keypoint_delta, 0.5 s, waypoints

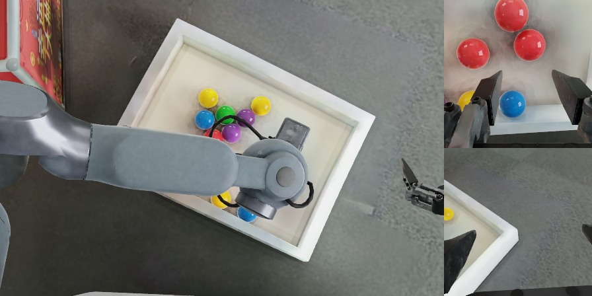R 340 947 174, -18 58 80, 97 -1 23, 101. L 90 1093 137, 7 100 7, 89 -3 -45, 50. Camera 1188, 0 98 19, 100 0 0

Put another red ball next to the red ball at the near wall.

L509508508504500504504501504
